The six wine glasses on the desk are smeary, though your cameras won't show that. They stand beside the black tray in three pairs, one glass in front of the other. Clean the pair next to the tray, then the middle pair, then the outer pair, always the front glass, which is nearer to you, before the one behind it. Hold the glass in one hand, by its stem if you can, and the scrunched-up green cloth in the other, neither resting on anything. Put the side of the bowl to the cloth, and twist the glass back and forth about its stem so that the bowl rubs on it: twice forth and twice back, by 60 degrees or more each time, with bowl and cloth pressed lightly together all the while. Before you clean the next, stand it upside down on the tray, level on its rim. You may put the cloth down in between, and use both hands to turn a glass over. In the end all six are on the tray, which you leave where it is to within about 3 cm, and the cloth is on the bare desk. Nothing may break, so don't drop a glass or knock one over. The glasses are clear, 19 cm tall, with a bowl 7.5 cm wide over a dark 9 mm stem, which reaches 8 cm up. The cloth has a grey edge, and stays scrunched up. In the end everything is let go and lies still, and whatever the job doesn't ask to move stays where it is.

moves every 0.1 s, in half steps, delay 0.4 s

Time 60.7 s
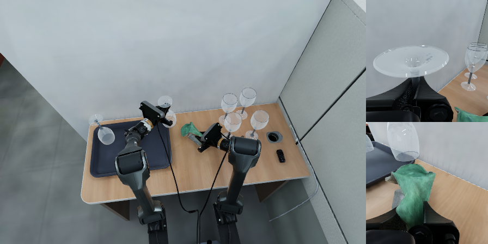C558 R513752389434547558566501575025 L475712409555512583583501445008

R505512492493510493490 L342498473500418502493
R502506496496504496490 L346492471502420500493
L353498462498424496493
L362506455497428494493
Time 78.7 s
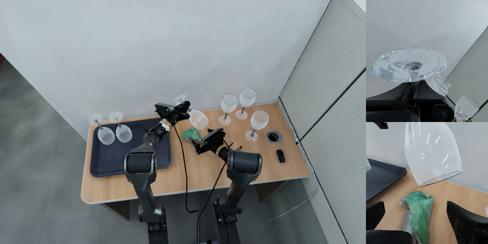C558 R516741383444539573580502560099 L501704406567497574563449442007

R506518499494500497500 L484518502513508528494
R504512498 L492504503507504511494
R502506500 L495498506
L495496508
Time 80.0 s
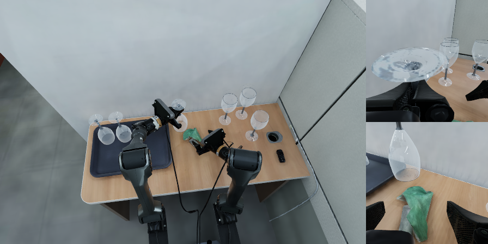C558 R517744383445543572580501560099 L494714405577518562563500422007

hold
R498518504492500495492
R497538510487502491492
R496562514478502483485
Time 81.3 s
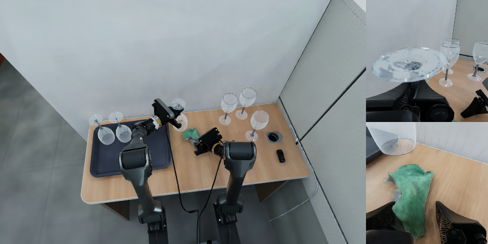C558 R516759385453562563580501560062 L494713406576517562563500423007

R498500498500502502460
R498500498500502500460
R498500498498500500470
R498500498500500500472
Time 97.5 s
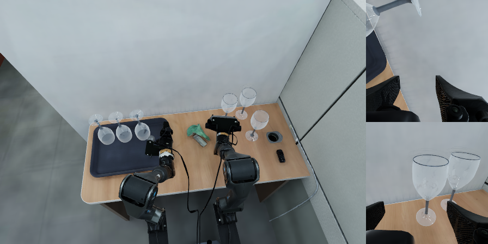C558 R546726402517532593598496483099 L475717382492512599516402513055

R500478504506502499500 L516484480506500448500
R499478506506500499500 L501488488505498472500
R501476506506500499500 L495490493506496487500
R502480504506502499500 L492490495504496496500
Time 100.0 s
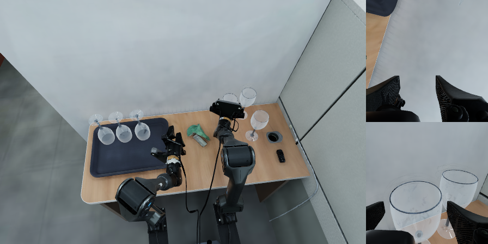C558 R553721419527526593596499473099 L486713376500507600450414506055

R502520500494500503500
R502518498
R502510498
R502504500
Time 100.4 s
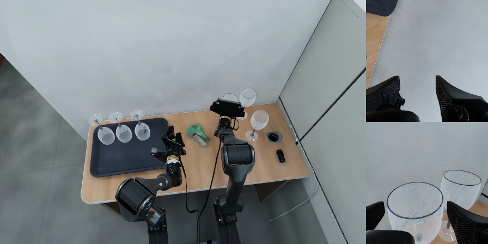C558 R553721421526526593596500473099 L486713376500507600450414506055

hold
hold
hold
hold
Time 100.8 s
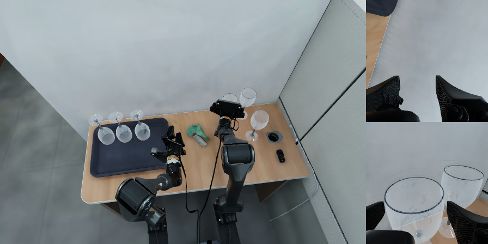C558 R553724421525528592596500473099 L486713376500507600450414506055

R500500500502500498492
R500500500502500498492
R500500500502500498485
R502496500502500498485
R502496498502500498485
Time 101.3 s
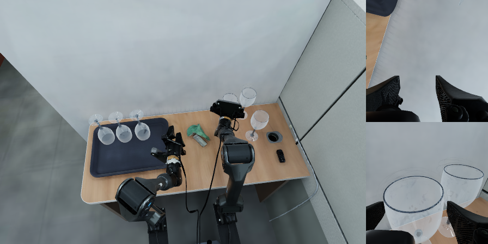C558 R553724421526529592596500473099 L486713376500507600450414506055

R502498498500500498485
R500500498500500500485
R500500498500500500485
R497476494502500502492
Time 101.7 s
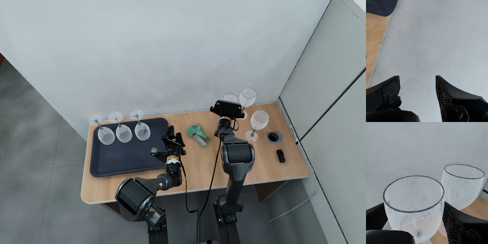C558 R553724421525528592596500473077 L486713376500507600450414506055

R495452489504498502492
R470424481520490522492
R446402476536482542490
R419404469540472561490
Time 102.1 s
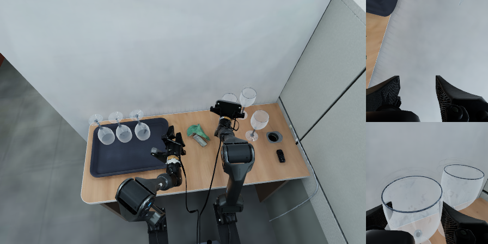C558 R553724421525528592596500473074 L486713376500507600450414506055

R403410463541464567490
R394422454532458572490
R385430445526454573490
R378444434514448574490
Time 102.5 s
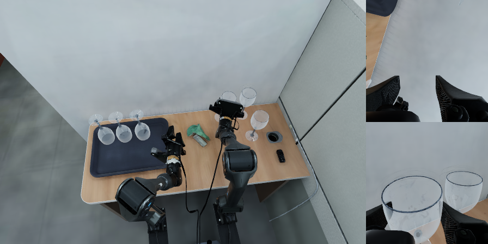C558 R549716418517523596597516479074 L486713376500507600450414506055

R375454426504444573490
R384468421495446568490
R390476418487448563490
R415482430487458547490
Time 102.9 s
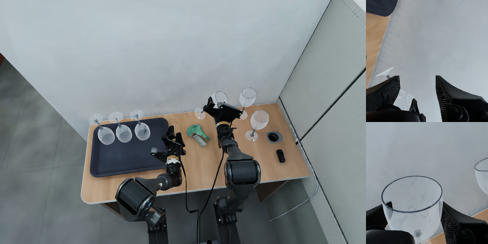C558 R533707411491511599584554502074 L486713376500507600450414506055

R436484445488468537490
R463482468496482522490
R482480484501492512490
R491478493505496507490
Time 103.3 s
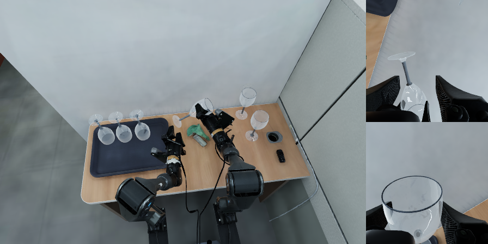C558 R515705399461508592557581517074 L486713376500507600450414506055

R494478495506498505490
R494478497506498505490
R496480498506500505490
R496482498506500503490
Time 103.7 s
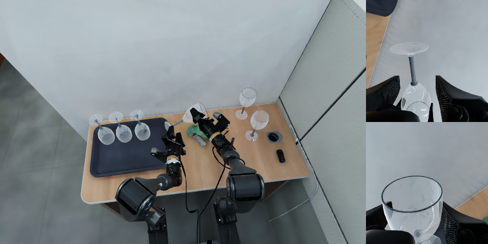C558 R510705394452508587546587517074 L486713376500507600450414506055

R498486500
R500492500
R502496502
hold
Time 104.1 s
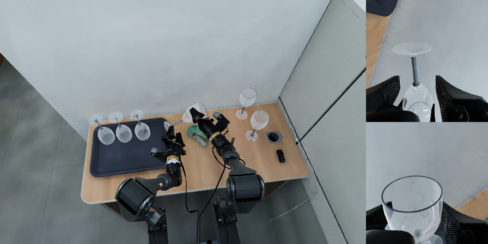C558 R509704393451507587545588518074 L486713376500507600450414506055

hold
hold
L500504518502500500485
L500506538502502502485
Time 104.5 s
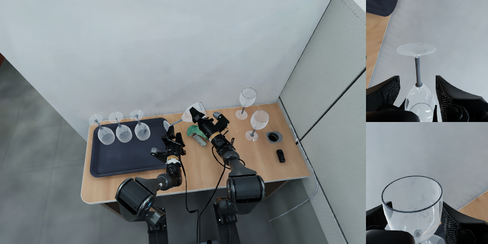C558 R509703393451505587544588519074 L486713376500507600450414506055

L503508567502502502491
L507506583
L508506575
L508508559
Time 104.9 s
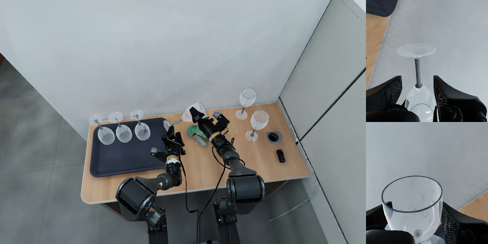C558 R509703393451505587544588519074 L486714377500507600450414506045

L506510535
L506510517
L505510507
L506508505
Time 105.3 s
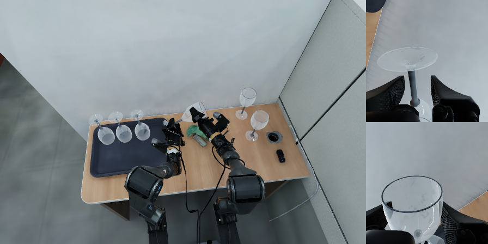C558 R509703393451505587544588519074 L485714388500505600451413504041

L506508505
L506508505
L504506504
L502504502
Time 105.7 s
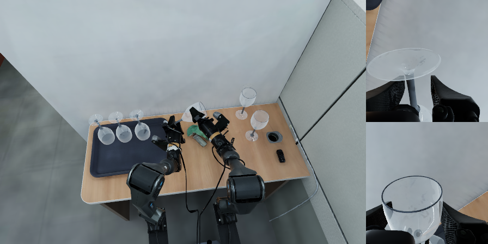C558 R509703393451505587544588519074 L486714391500505600451413504041

hold
hold
hold
L500500500500500500460
L500500500500500500460
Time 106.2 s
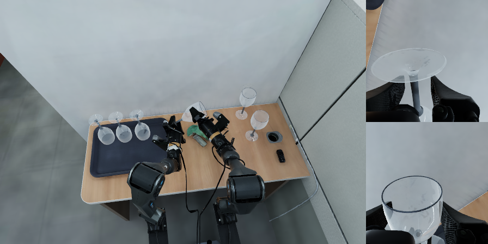C558 R509702393451505587544588519074 L486715391501506600451413506041

L500500500500500500474
L500500500500500500493
L500500500500500500493
L500500500500500500493
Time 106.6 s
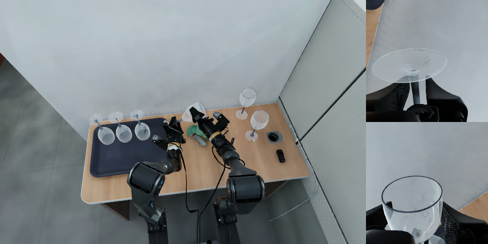C558 R509702393451505587544588519074 L486715391501506600451413506017

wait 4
R500502500500500500526
R500500500500500500526
R514500481500500500518
R528502465 L498490500
R537510442 L498488500
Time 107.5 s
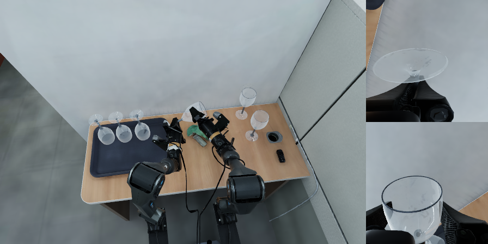C558 R509702393451505587544588520074 L486715391501506600451413506007

R538518426494498495500 L498490500
R534550429496498479500 L507480509509506509493
R531582441496498463500 L516470518514512520493
R525614452500494444500 L535452532524524541493
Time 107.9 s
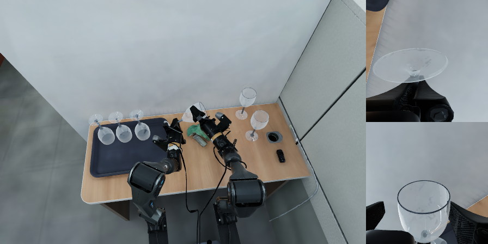C558 R511699391452502588543588522099 L486717391501508600451413508007

R525628456504490428500 L550440544530532556493
R516628480509482418500 L555436544535536570493
R512624503510474413500 L558438543538536577493
R507618527514466413500 L552448536539534581493
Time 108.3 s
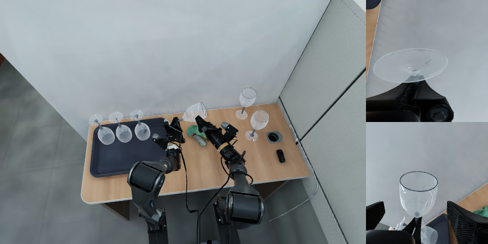C558 R517704380451506587552582523099 L487715393505505600457410507007

R507612543516460413500 L547460531541534581493
R507604549517460421500 L538474524541532581493
R507600549514460429500 L532480520541530581493
R504590535508468445500 L525488513541528581493
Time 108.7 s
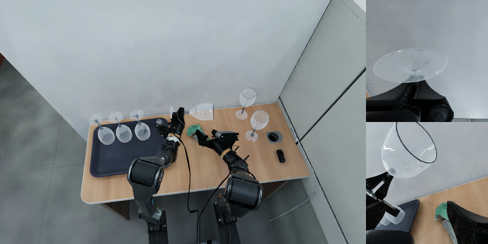C558 R520722378448522583578552535099 L495705400525492596493400494007

R502576520505474458500 L519494510543526581493
R500554504499484474500 L509510507543526583493
R500538496496492485500 L501522506541526583493
R501528492493496491500 L487534505541526583493
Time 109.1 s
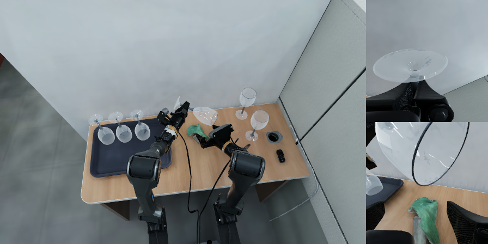C558 R521736387443535574581513557099 L501702405548488587534411470007

R501526492492498495500 L480540502539526583493
R501524492492500495500 L472546501536524576493
R501524492492500495500 L468546500535522570493
R501520492494500497500 L468540500526516555493
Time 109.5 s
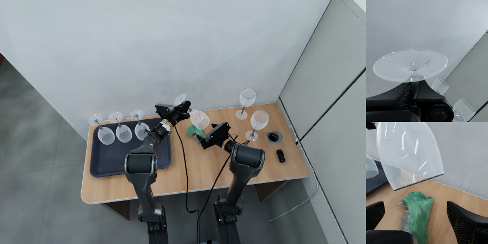C558 R522741390441539571577501564099 L502703406566495575561444443007

R501514494 L472530501519512542493
R501510494 L483516504510506523493
R501506494 L491506507505500509493
R500504496 L495500508
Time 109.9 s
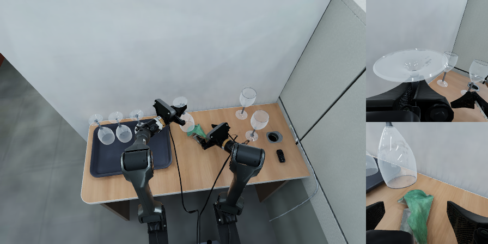C558 R522742390441541570577500564099 L498709405575509566566481427007

L495498508
L495498508
L495498508
L495498508
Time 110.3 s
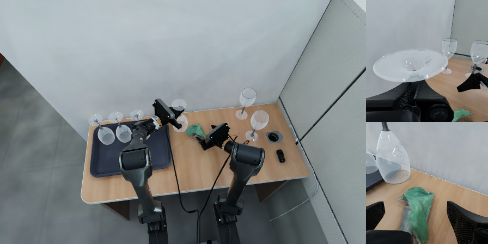C558 R522744389441542569577501564099 L495713405577518561562500422007

L495500508
L497500506
hold
hold
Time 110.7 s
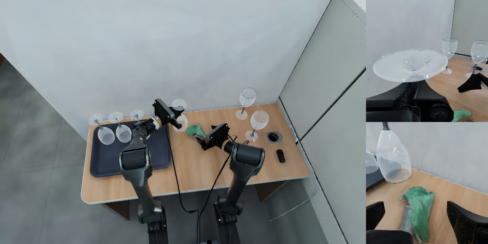C558 R522744389441542569577501564099 L495713405577517562562500422007

hold
hold
R499518506493500493492
R497538512485502488492
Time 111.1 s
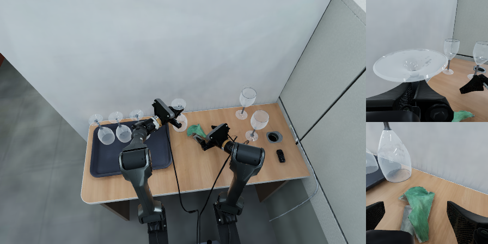C558 R522744389441542569577501564099 L494713406576517563564500423007

R498562516478504483485
R500572522476506479485
R502560522480508482485
R504544521483508486485
R504520517493506493485
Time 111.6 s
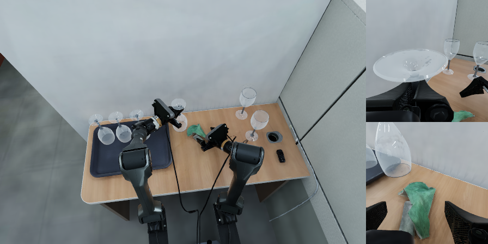C558 R521748389443548566576501565089 L494713406576517563564500423007

R502504514498504498492
R502496514
R500494514
R501492512
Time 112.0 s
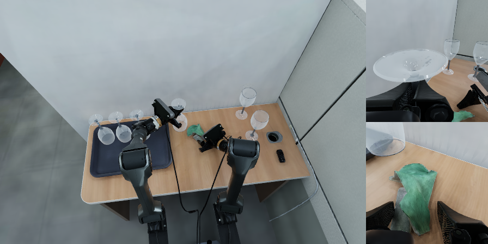C558 R521759390450562561578501563066 L494713406576517563564500423007

R501492512
R501494510
R501496506
R502498504
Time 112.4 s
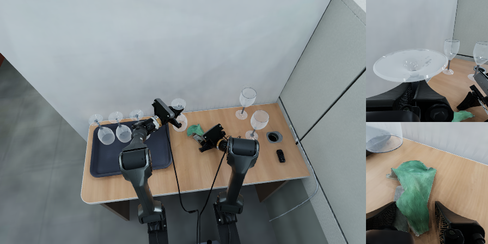C558 R521760390450562560578502562061 L494713406576517563564500423007

R500498502
R500500500
hold
hold
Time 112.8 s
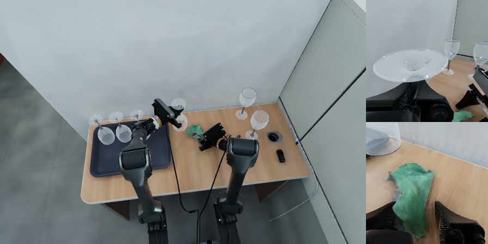C558 R521759391451562561578501562061 L494713406576517563564500423007

R500500498500500500460
R500500500500500500460
R500500500498500500460
R500500498498500500470
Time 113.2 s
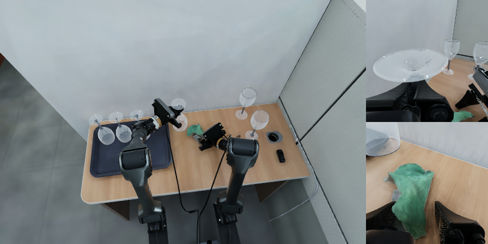C558 R521759392451562561579501562061 L494713406576517563564500423007

R500500498500500498472
R500500498500498498473
R500482498500498498473
R502462498
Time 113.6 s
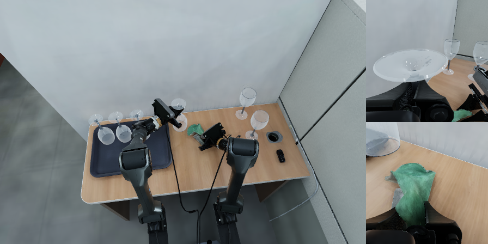C558 R521759392451562561579501561029 L494713406576517563564500423007

R512460501508490499490
R522468504514482500490
R518476502521472506490
R508476501525466513490
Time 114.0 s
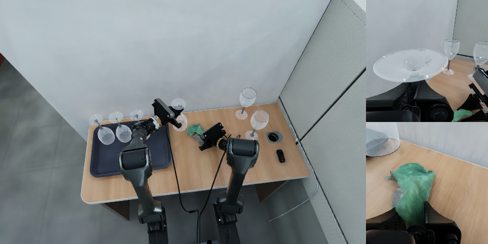C558 R521758391451563561579501561028 L494713406576517563564500423007

R485474494522462523490
R469468493519460528490
R465470490513466526490
R469472489508472523490
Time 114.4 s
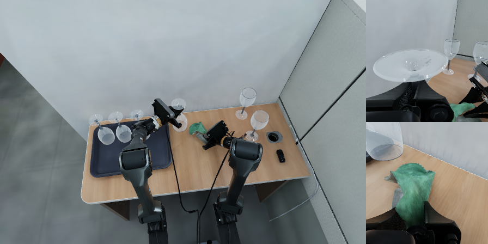C558 R524754392448560560574498567028 L494713406576517563564500423007

R481482490504484515490
R490488495503492510490
R496492498501496506490
R500494500501498506490
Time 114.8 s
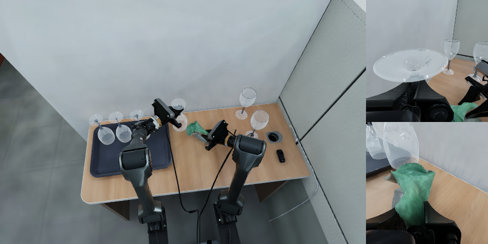C558 R521751391428546552559499581028 L494713406576517563564500423007

R500494500
R500494500501500506490
R500494500
R500496500
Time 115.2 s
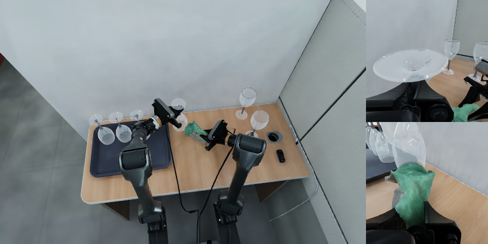C558 R519749390425543549555500584028 L494713406576517563564500423007

hold
hold
hold
hold
